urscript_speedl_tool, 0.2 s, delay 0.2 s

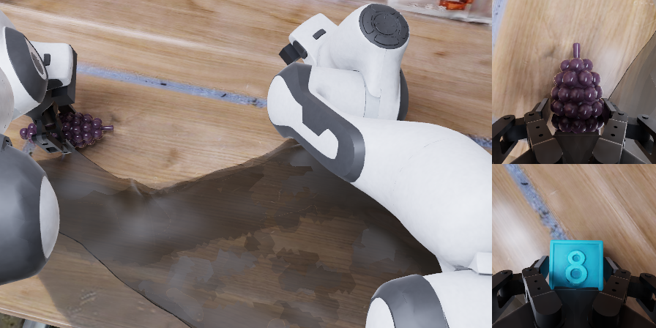R 102 1010 649, -23 94 25, 74 1 67, 64. L -303 1010 596, 22 97 1, 7 0 -100, 61. Camera 1045, 0 89 46, 100 0 0

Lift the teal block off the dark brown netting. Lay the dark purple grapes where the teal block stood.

speedl(in_tool([-0.002, -0.001, -0.001, 0.00, 0.00, 0.00]), a=5) # right
rq_move(222) # right
speedl(in_tool([0.000, 0.000, 0.000, 0.00, 0.00, 0.00]), a=5) # left
rq_move(238) # left
